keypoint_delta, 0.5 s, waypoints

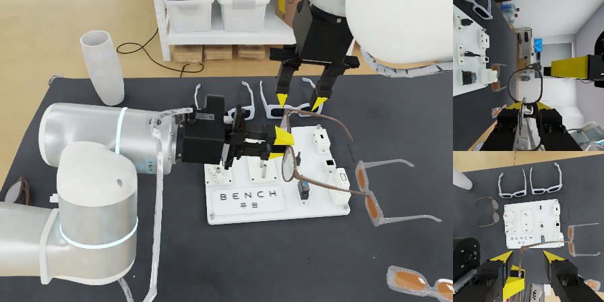R 119 417 468, -13 99 3, 99 13 2, 46. L 94 457 406, 99 14 2, 14 -99 -1, 19. Camera 685, 0 76 65, 100 0 0

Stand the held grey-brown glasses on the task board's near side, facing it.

R488486484492498497501502496 L500500500498519500503482499
